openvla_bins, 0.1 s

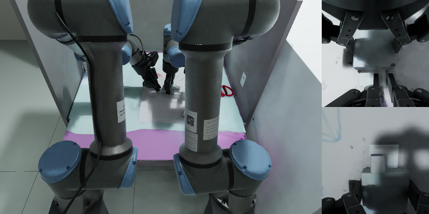R 44 -92 1120, -1 70 71, -24 69 -68, 64. L -16 -95 1119, 53 68 50, -24 69 -69, 15. Camera 755, 1 -70 -71

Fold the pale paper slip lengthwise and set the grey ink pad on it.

128 127 127 128 128 128 221 127 127 127 128 128 128 57
